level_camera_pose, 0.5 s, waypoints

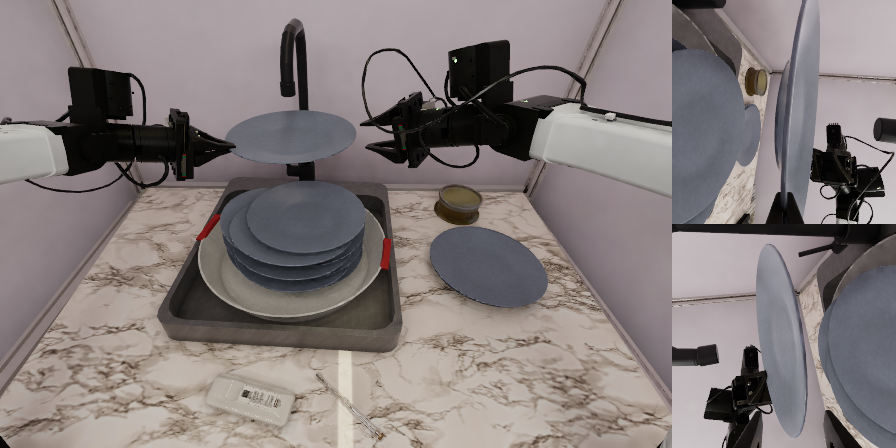R 62 246 533, -79 34 51, 29 94 -18, 37. L -185 276 537, 85 26 46, 21 -96 15, 3. Camera 563, 1 64 77, 100 -2 0
R515562383421534551529594482037 L454569384585526546521404515003

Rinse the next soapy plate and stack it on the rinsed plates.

R506568386420536547531593481038 L454569384585526546521403515000
